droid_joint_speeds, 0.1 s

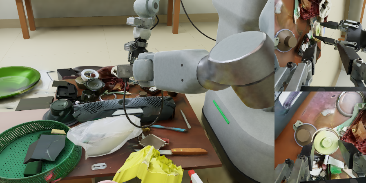R joints -127 -29 54 120 91 -24 5, 350 -215 91, 19 29 -94, 70 -71 -7, 43. L joints 2 -46 67 -104 -141 22 -3, 350 -120 155, 0 -89 -45, -1 -45 89, 37. Camera 465 834 613, -10 -86 -49, -99 12 0

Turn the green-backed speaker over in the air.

[0.25, -0.02, -0.30, -0.09, -0.72, 0.33, -0.65, 0.70, 0.00, 0.00, 0.00, 0.00, 0.00, 0.00, 0.00, 0.64]
